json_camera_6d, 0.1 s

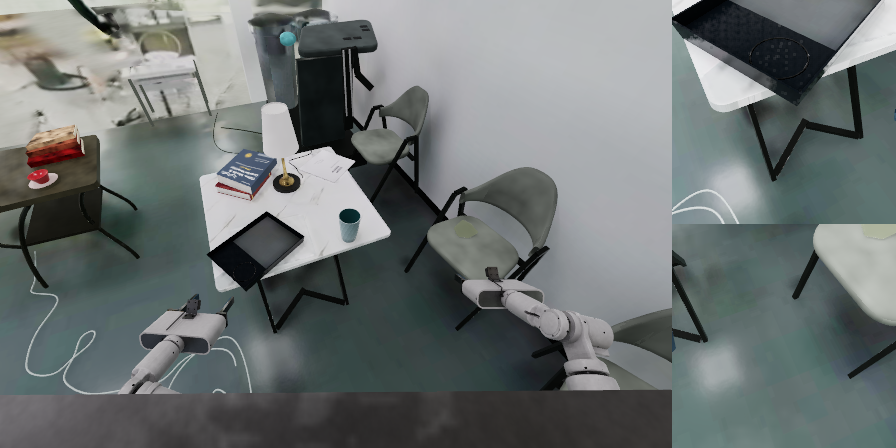R 422 164 879, -1 -10 99, 100 0 1, 94. L -348 216 819, 8 -29 95, 100 6 -6, 94. Base. Camera 918, 0 -67 -74
{"right": {"position": [0.422, 0.164, 0.879], "rotation": [-0.001, -0.995, -0.101, 1.000, -0.002, 0.009], "gripper": 0.094}, "left": {"position": [-0.348, 0.216, 0.819], "rotation": [0.035, -0.956, -0.292, 0.996, 0.055, -0.063], "gripper": 0.094}, "base": [0.000, 0.000, 0.000]}

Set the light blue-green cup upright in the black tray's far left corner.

{"right": {"position": [0.422, 0.164, 0.879], "rotation": [-0.002, -0.995, -0.100, 1.000, -0.003, 0.008], "gripper": 0.094}, "left": {"position": [-0.344, 0.220, 0.813], "rotation": [0.045, -0.948, -0.314, 0.995, 0.069, -0.066], "gripper": 0.094}, "base": [0.000, 0.000, 0.000]}
